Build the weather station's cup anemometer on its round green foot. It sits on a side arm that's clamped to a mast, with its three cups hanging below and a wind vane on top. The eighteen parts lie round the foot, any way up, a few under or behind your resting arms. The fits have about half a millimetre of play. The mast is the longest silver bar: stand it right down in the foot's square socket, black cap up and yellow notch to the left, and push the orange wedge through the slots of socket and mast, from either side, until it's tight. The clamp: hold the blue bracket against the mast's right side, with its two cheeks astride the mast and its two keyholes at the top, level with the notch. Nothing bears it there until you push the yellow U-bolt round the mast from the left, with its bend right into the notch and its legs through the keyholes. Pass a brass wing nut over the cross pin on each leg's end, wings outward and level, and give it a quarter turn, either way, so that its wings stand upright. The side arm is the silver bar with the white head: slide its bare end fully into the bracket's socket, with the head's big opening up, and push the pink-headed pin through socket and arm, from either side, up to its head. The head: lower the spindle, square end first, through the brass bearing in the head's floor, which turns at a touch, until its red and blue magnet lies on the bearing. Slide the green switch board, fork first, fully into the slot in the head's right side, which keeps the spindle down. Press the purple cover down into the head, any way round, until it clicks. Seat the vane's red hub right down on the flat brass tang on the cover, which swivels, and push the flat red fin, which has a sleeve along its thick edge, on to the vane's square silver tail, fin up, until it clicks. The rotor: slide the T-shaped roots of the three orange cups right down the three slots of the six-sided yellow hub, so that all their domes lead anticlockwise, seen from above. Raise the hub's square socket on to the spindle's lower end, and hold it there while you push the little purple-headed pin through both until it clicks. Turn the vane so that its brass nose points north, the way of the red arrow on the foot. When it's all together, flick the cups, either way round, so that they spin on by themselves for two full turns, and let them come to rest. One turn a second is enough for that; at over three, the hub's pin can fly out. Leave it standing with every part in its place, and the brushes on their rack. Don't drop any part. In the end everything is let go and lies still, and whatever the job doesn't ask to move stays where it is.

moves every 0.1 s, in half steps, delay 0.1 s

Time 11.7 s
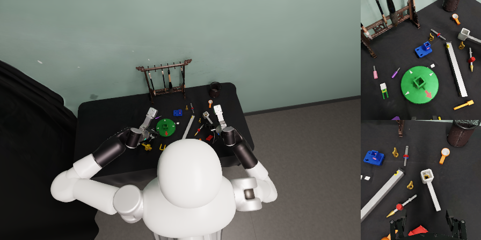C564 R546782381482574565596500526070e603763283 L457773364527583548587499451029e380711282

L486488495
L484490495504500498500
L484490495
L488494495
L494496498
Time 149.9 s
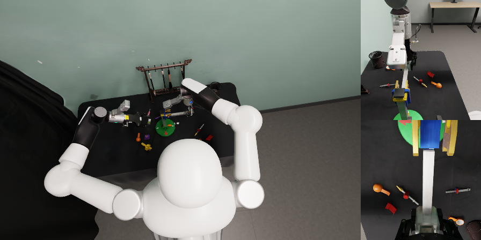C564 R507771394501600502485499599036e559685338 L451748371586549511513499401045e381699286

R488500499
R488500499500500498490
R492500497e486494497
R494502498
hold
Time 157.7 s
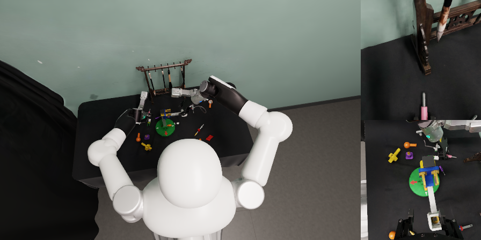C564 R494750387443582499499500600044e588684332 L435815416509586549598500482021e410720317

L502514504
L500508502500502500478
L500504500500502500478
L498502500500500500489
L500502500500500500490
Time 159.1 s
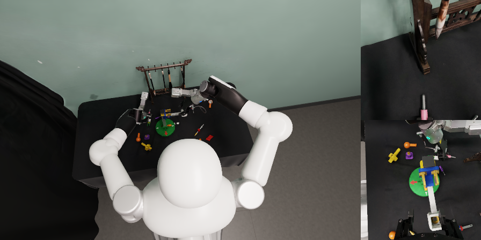C564 R494750387443582499499500600044e588684332 L435816416510587549598500481011e409720316

L507436450501498490490
L517464423501496482490
L528486408502496474490
L535500398498494466490
L537496400498494464490
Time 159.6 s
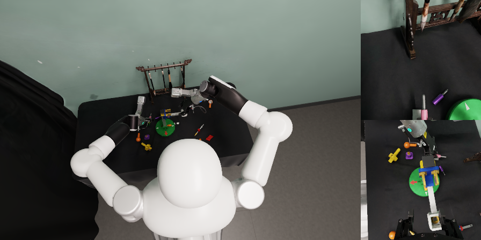C564 R494750387443582499499500600044e588684332 L441806399522584549597484483011e394715304

L541488403499492460490
L543486403499492458490
L544480407499492454490
L548476407497490450490
L549468421498490448490
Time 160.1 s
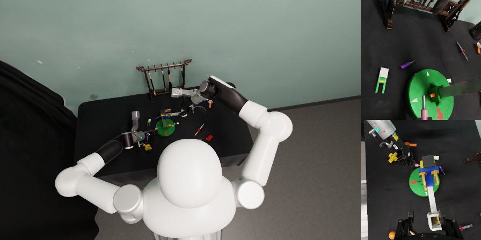C564 R494750387443582499499500600044e588684332 L454802375550570551584447489011e382716285

L551464433498490448490
L549458451498490448490
L549454463498490446490
L545446483498490446490
L544442497498492448490
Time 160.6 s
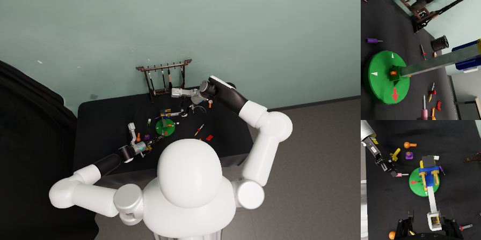C564 R494750387443582499499500600044e588684332 L468790362574539556549413496012e379717276

L547434519500492448490
L548430533500492448490
L537436543501492458490e517542519
L529446546500494468490e517542515
L513470541499498480490
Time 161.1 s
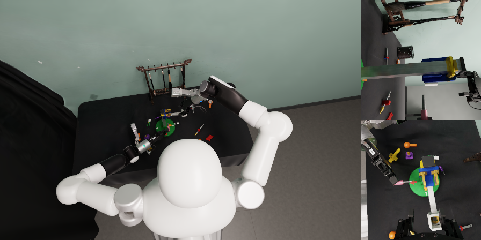C564 R494750387443582499499500600044e588684332 L478773368579505561507400499011e382723279

L506486534501500492490
L501494522
L503494508e502510498
Le500508494
hold
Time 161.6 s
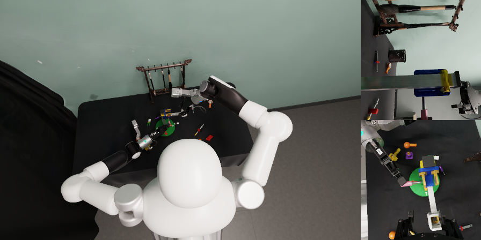C564 R494750387443582499499500600044e588684332 L479770374579500562501400499012e383727281

hold
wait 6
L498502506
L497502510498498502490
L497498508
L500494504e500506494
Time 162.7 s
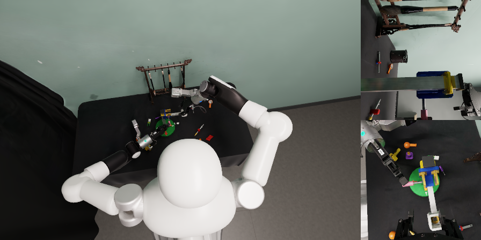C564 R494750387443582499499500600044e588684332 L479770375578502562502400500012e384728281

Le500508494
hold
hold
L500502502
L497500508
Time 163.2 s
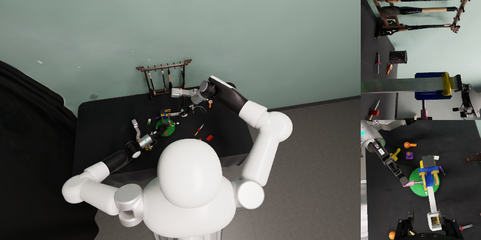C564 R494750387443582499499500600044e588684332 L479770375578502562502400500012e384729280

L497500510
L499498510e505518492
L499498510e505522488
L497502510
L498502506
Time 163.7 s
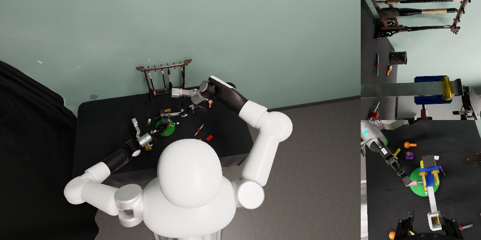C564 R494750387443582499499500600044e588684332 L478770377578502562502400500012e385731280

hold
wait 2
L497502508
L497502514
L497500518
L497500518e508520495
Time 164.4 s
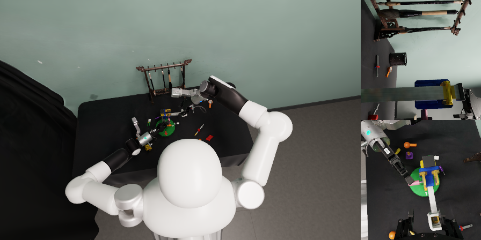C564 R494750387443582499499500600044e588684332 L478770379578501562502400500012e385732280

L497500512e507522490
L497502508
L497502512
L497502512
L497500512e507518492
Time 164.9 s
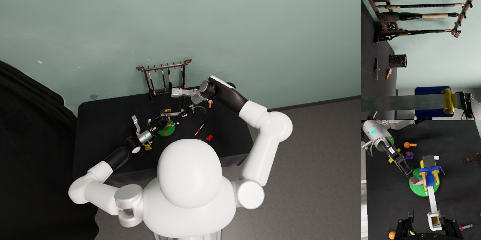C564 R494750387443582499499500600044e588684332 L478770382578501562502400500012e387735280

L498500506e505516490
L498500502
L498502502
L498502502
L498500502
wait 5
R524504508502510500471 L498500502500498500514
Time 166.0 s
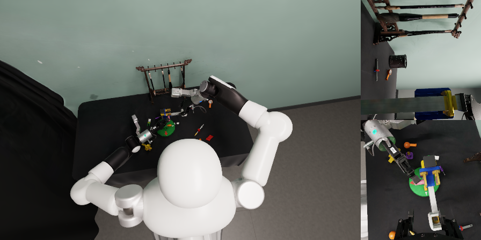C564 R494750387443582499499500600044e589685332 L478770383578501562502400500012e388737279

R549510515502522500471 L498500502500498500510
R576524527502538502481 L488500493500500500508
R592538534502548502500 L481500479
R590556534500554504500 L470502468e487498461
R580564534502556504500 L464502463e485496455
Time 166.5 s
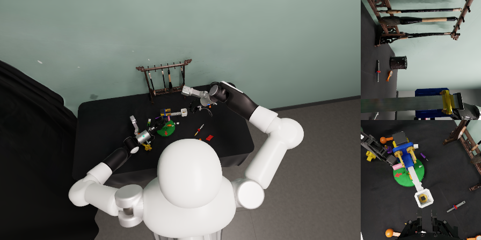C564 R510756394445581519530498595016e600689327 L474770381578501563502400500021e386736277

R566576529502556502500 L451504455
R554582528500556502500e531570486 L442500446
R536594525500556502500e512574499 L447502454
R525604522500556504500 L460502463
R507612519500554504500 L483500479
